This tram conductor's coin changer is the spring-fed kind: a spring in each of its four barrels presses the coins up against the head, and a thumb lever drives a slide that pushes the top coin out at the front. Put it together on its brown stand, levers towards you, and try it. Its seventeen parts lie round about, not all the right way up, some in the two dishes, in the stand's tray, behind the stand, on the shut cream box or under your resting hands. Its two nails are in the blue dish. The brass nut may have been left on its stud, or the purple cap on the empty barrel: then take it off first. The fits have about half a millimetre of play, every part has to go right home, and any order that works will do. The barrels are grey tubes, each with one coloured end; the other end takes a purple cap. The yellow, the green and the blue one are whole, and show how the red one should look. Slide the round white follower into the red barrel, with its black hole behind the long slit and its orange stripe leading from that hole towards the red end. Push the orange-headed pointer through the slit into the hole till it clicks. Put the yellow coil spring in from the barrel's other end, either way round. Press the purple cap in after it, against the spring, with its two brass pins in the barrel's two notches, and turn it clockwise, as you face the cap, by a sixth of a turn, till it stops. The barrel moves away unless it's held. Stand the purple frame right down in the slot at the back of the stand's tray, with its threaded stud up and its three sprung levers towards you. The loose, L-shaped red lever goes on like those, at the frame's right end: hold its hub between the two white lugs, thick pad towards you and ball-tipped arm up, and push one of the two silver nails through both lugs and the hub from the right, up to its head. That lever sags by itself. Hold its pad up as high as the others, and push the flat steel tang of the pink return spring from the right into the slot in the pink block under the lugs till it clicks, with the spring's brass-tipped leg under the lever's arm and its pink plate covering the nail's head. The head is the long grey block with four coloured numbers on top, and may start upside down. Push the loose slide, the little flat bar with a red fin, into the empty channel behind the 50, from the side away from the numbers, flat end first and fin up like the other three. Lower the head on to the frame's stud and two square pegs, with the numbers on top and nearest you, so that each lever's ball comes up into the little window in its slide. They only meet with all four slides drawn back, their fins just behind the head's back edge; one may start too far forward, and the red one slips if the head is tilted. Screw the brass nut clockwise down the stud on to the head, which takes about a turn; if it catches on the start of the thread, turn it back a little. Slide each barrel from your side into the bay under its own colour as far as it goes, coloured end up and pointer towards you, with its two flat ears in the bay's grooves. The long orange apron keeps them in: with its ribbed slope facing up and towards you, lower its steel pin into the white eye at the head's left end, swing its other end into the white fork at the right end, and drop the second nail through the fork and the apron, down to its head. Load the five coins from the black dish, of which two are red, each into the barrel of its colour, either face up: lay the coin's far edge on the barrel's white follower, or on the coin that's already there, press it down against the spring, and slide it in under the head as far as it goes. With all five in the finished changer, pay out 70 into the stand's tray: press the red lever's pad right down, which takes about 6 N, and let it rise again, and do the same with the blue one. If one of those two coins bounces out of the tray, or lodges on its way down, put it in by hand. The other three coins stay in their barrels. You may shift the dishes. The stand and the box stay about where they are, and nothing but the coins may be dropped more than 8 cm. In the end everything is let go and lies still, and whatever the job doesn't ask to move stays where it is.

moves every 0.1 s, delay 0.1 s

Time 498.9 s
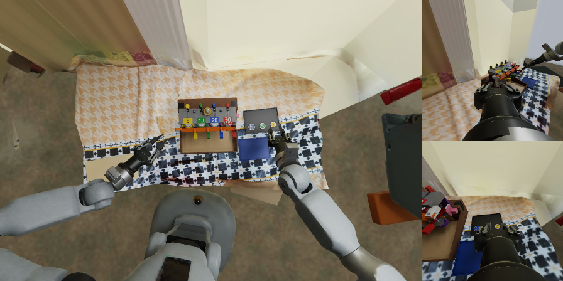C584 R567755293501570571600499500037e610664169 L455724278565534568573500431023e338639205

R508526499
R505520497499501500500
R502512496
R500507496
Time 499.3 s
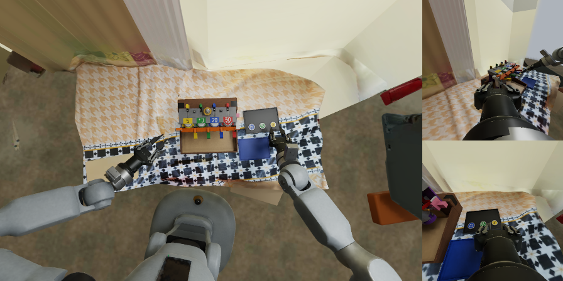C584 R570761294502570571600499498037e609668170 L455724278565534568573500431023e338639205

R499504497
R499504497
R499504496
R499503497
R499502497
R499502497
R499502497
R499502497
R499502497
R500502498
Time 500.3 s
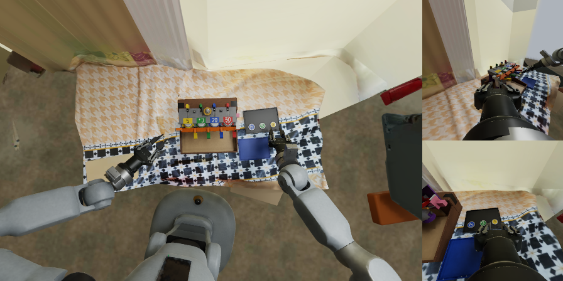C584 R569762293501570571600500499037e609668170 L455724278565534568573500431023e338639205

R500502499
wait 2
R500505503
R499508506500501501500
R498508507
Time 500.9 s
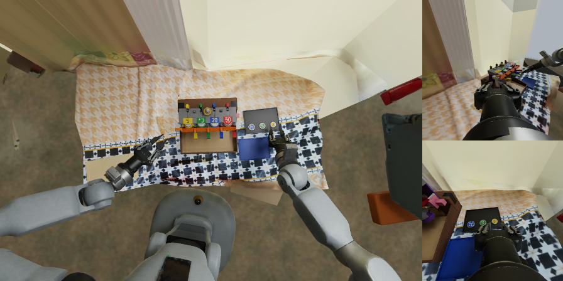C584 R569764294501570571600500498037e608669170 L455724278565534568573500431023e338639205

R499507506
R500505505
R500505504
R500504505
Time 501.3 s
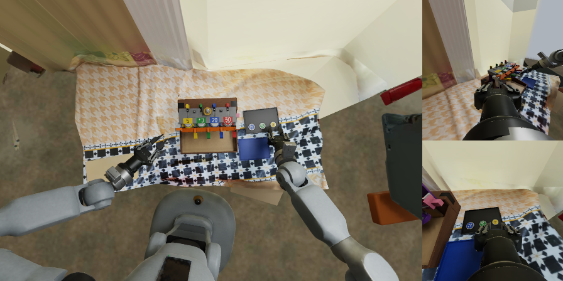C584 R569766296501571571600500498037e607670173 L455724278565534568573500431023e338639205

R500504504
R500504504
R500503504
R500502502500500500462
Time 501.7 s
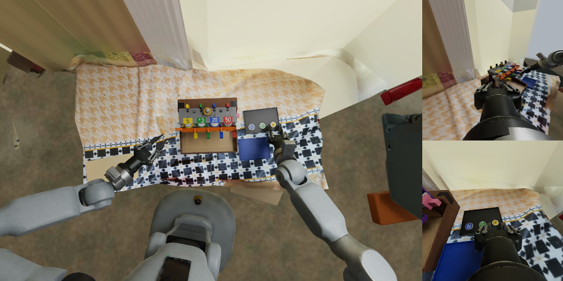C584 R569767298501570571600500498037e607671174 L455724278565534568573500431023e338639205

R500501501500500500462
R499501500499500500473
R499501500499500500476
R499501500500500500476
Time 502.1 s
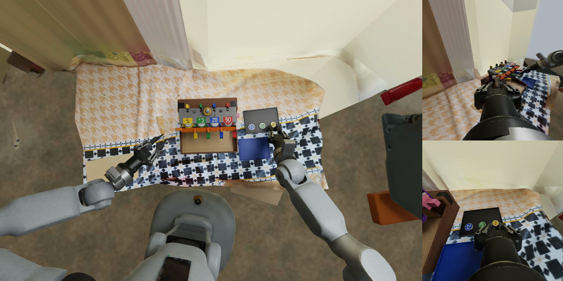C584 R569767298502571571600500497025e606671174 L455724278565534568573500431023e338639205

R499501500500500500476
hold
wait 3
R498488498
R497475497
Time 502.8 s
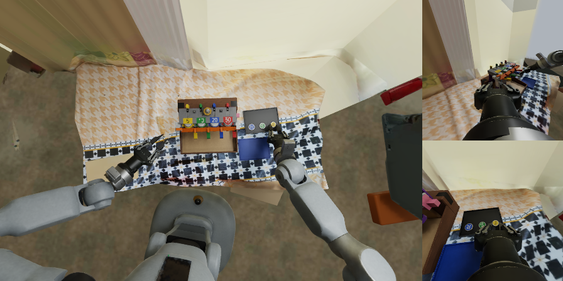C584 R569767297502572570600500497025e607670173 L455724278565534568573500431023e338639205

R485457490
R472447482501500501490
R460445475500498501490
R459444473e505492483
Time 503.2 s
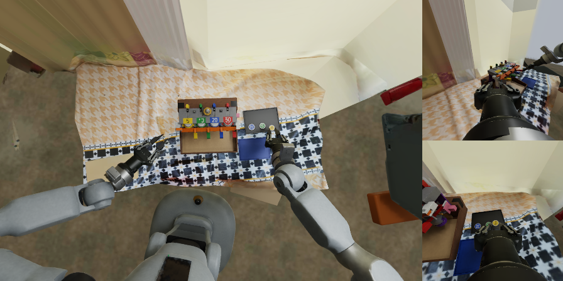C584 R561750289503573569600500497025e610666169 L455724278565534568573500431023e338639205

R457444473501498501490e503495487
R454447472500498501490
R448455476500498501490
R441460480500497501490
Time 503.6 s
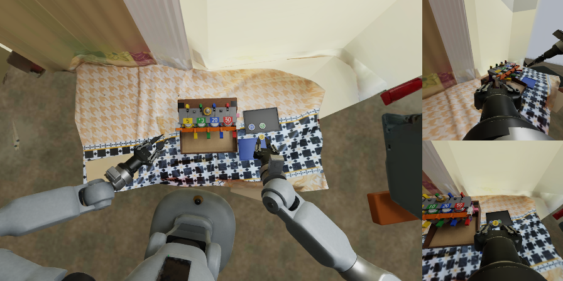C584 R544731277502574567600499497025e609665169 L455724278565534568573500431023e338639205

R432476485499497501490
R428486492499497501490
R425495492498497501490
R427497493498497501490
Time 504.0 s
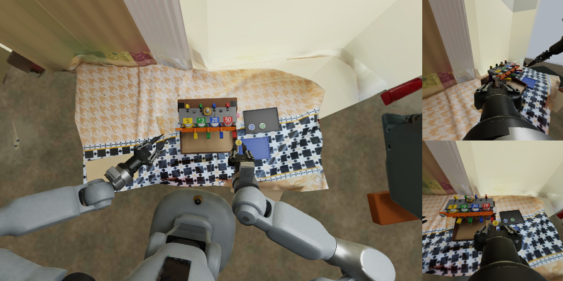C584 R517725271501576565600499499025e600672187 L455724278565534568573500431023e338639205

R427498501498497501490
R431498511498498500490
R441499523498498500490
R456495535
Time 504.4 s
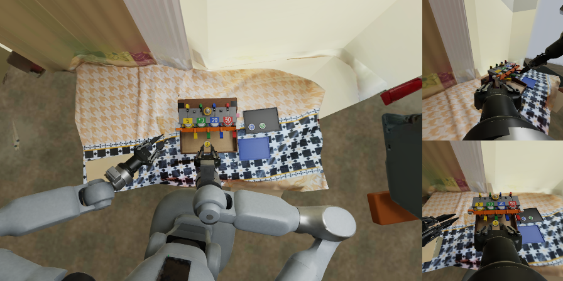C584 R489725273497578562600500504025e582676211 L455724278565534568573500431023e338639205

R467499531499500500490
R473499526e474480527
R483498520e484474522
R490497516
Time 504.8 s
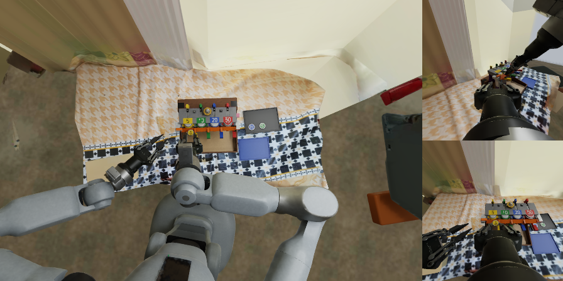C584 R476724283497579561600501504025e570670223 L455724278565534568573500431023e338639205

R496499508
R499499503e498493504
Re500493502
R501499501
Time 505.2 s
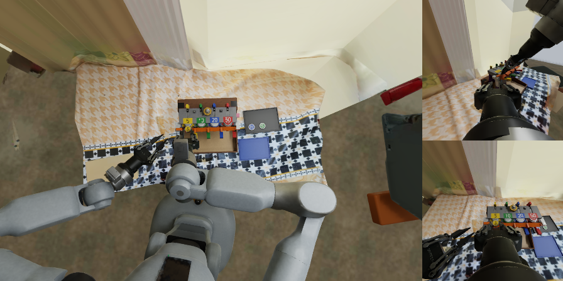C584 R475725285498579561600500504025e568666226 L455724278565534568573500431023e338639205

hold
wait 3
R500501503496500500490
R500504504492500500490
R500501509496500500490e498477508
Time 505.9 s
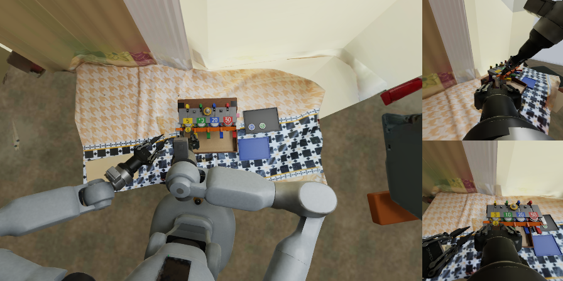C584 R475726284498583556600500504025e568664227 L455724278565534568573500431023e338639205

R500500510e499473508
R504501508504500499490
R502501507507501500490
R501501505508500500490e500490502
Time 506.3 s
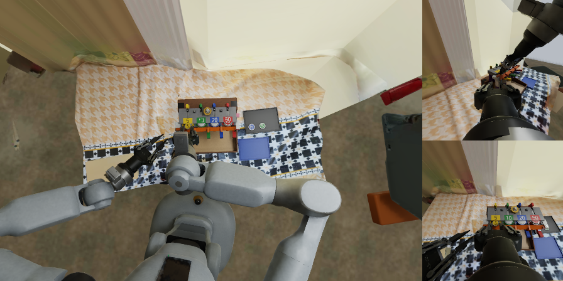C584 R475726288497580560600500504025e567658229 L455724278565534568573500431023e338639205

R500501504509500500490e500486503
R501500502505500499490
hold
hold
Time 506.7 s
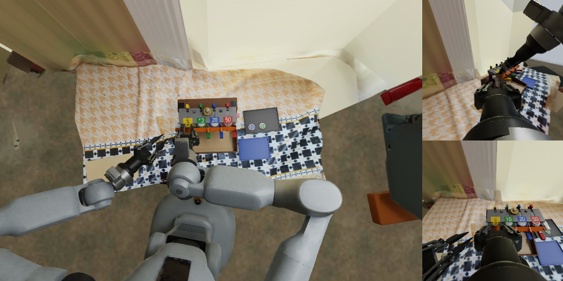C584 R475726289497575566600500504025e567656229 L455724278565534568573500431023e338639205

hold
hold
R500500500500500500514
R501500500500500500507
R500500500500500500505
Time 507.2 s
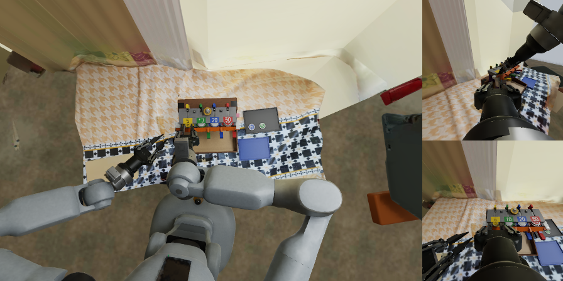C584 R475726289497575566600500504031e567655229 L455724278565534568573500431023e338639205

hold
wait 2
R500499494
R500499490
R500499491
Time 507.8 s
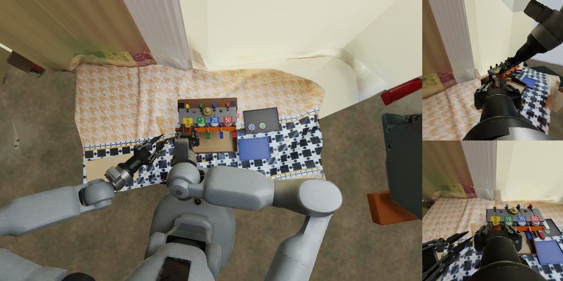C584 R475726287497575566600500504032e567655229 L455724278565534568573500431023e338639205

R501500492e500486502
R501501492e499482503
R500499494
R500500493
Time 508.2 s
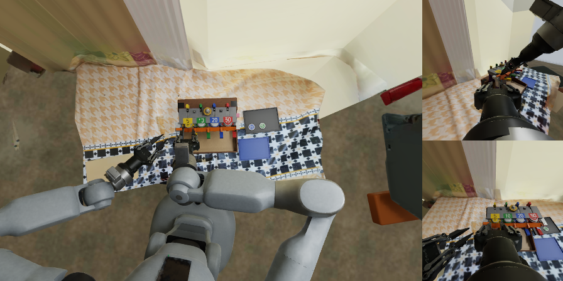C584 R475726285497575566600500504032e567651230 L455724278565534568573500431023e338639205

R500500495
R500500498500500500468e498484503
R501500500500500500468e497481504
R501499502501499499479
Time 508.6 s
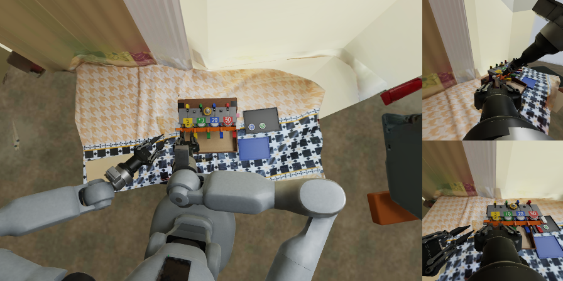C584 R475726284497576565600501504002e567648230 L455724278565534568573500431023e338639205

hold
R500502501
R500501503e496489502
R500501502e497489502
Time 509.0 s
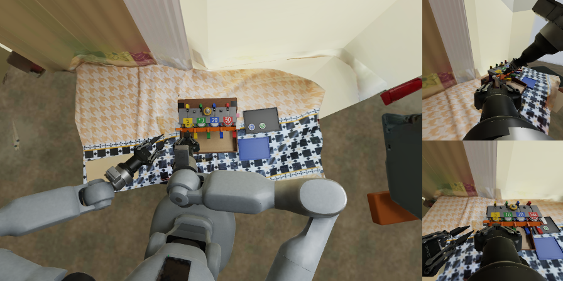C584 R475727284497576565600501504000e566646231 L455724278565534568573500431023e338639205

R501499502
hold
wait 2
R500500503
R500500505
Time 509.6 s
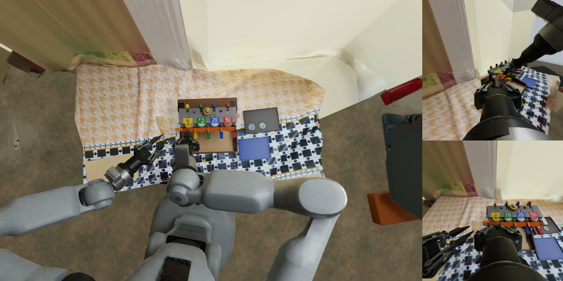C584 R475727284497575566600500504000e565644231 L455724278565534568573500431023e338639205

R500500506
R500499506
R500499504e498491501
R500499504e497490502
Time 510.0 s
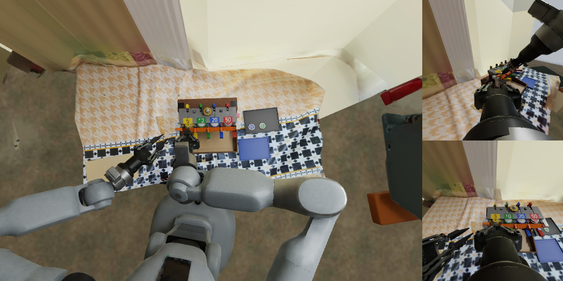C584 R475727286497576565600500504000e565643231 L455724278565534568573500431023e338639205

R501499506
R501499505
R501499503
hold
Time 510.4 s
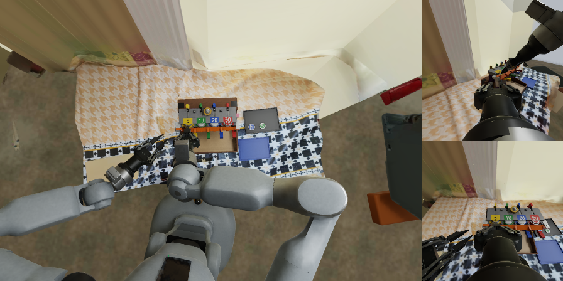C584 R475727288497575566600500504000e565641232 L455724278565534568573500431023e338639205

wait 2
R500493493
R500487485
R508486484500499500540
R517488488500499501540
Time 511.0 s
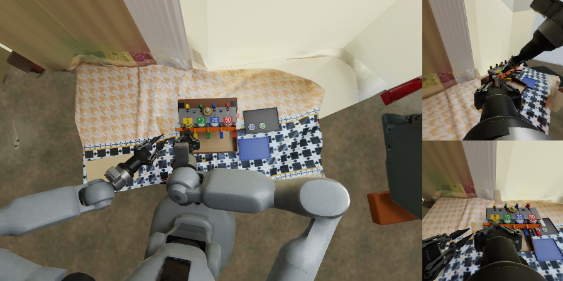C584 R477723284497575566600500504007e568639230 L455724278565534568573500431023e338639205

R538493496500500500533
R553498501501499500514e548490467
R566501503
R569502502501500500500
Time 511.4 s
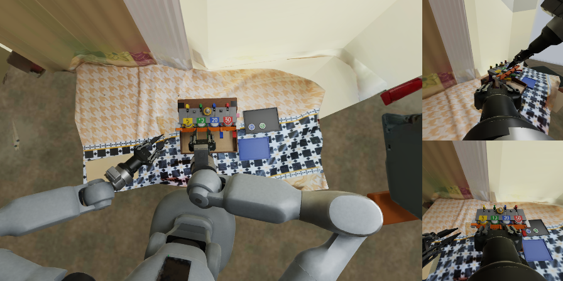C584 R496721285496574567600500506039e584636218 L455724278565534568573500431023e338639205

R569501503e552505442
R570503502500500500500e547510438
R565505502501500500500
R563507503
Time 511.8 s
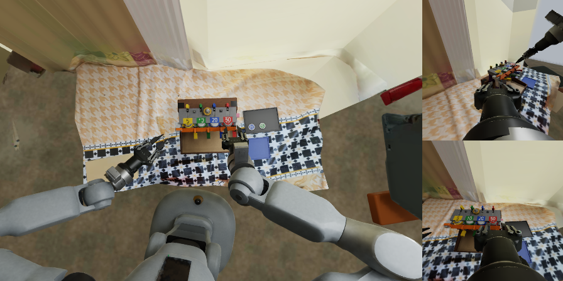C584 R523721288495572569600500508039e602638197 L455724278565534568573500431023e338639205

R556526502500500500500
R553541503e514522467
R544558498e508529479
R538562498499501500500
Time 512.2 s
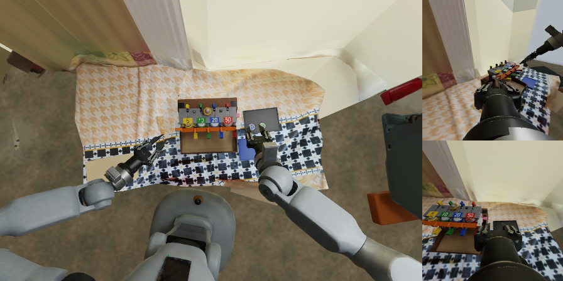C584 R544735290494571570600500508039e609643184 L455724278565534568573500431023e338639205

R529557499
R529555498499501500500
R521544499
R518537498e498519499
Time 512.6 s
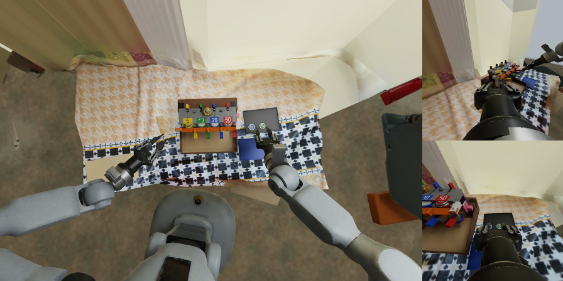C584 R554755291494571570600500509039e609650182 L455724278565534568573500431023e338639205

R511525499e499516498
R508517499
R503507500
R499502500
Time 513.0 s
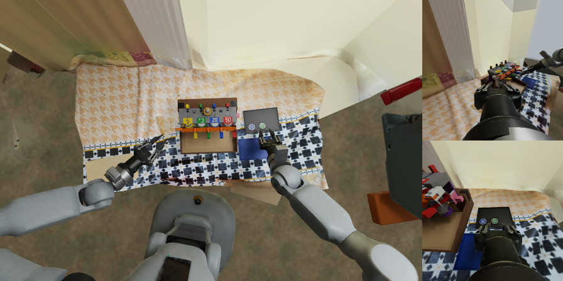C584 R558762291494571570600500508039e608654182 L455724278565534568573500431023e338639205

R497500499
R498500499
R498500499
R498500500
R498500500
R498500499
R498500499
R498500499
R498500499
R498500499
R498500500
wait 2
R498504504
R496506507501500500500
R497507508
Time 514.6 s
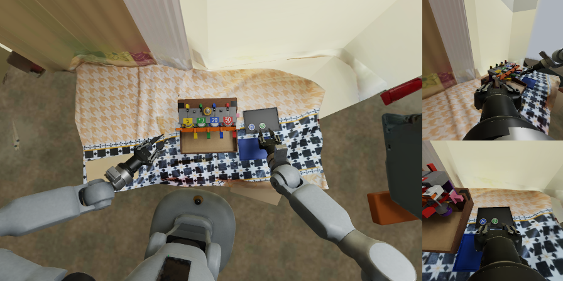C584 R557764293494571570600500509039e608655184 L455724278565534568573500431023e338639205

R498506506
R499504505
R500504504
R501504504
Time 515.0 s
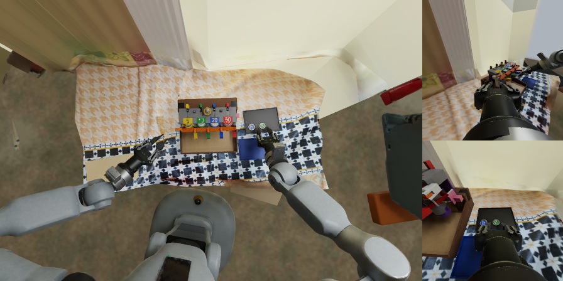C584 R556765295494571571600500509039e607657186 L455724278565534568573500431023e338639205

R500504504
R500503504
R500503503
R500502502500500500460
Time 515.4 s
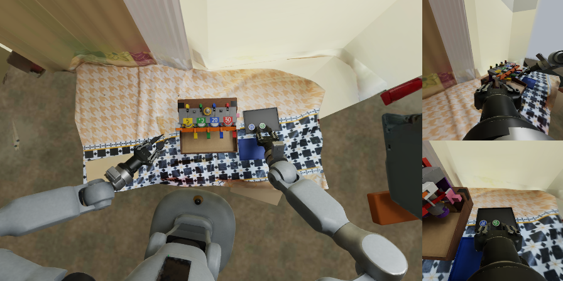C584 R556767296494571570600500509039e606657187 L455724278565534568573500431023e338639205

R500501501500500501460
R500501501500500501471
R501501500500500500473
R501501500500500500473
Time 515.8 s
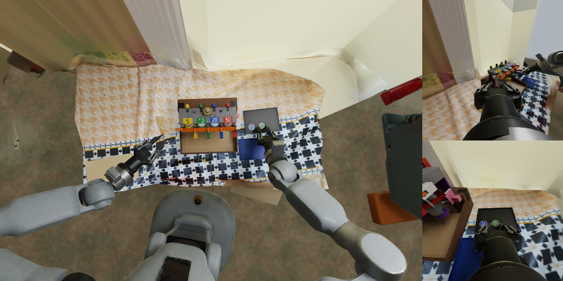C584 R556767296493571571600501509027e606657187 L455724278565534568573500431023e338639205

R501501500500500500473
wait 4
R500488498
R498475497
R487458488
R475448479500500500490
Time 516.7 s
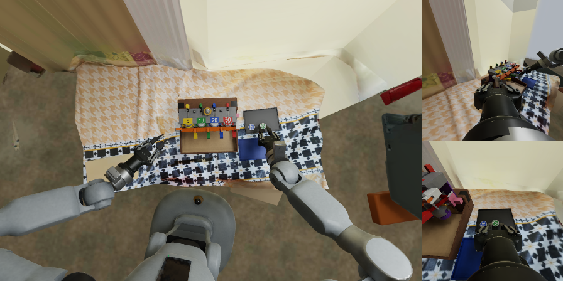C584 R556759294495571570600500508027e608654183 L455724278565534568573500431023e338639205

R466445472
R463442471500499501490e508494474
R462445469499500501490e506498479
R459446470
